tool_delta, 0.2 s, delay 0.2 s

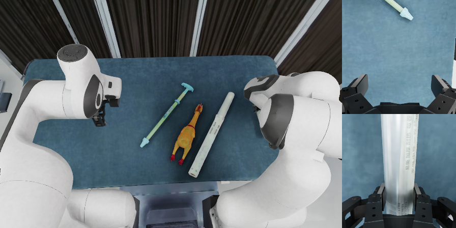R 463 988 493, -2 99 14, -99 0 -12, 34. L -227 754 357, -1 100 0, 2 0 -100, 85. Camera 1057, 2 91 42, 100 -2 0

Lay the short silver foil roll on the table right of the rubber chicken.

R507491531500501500467
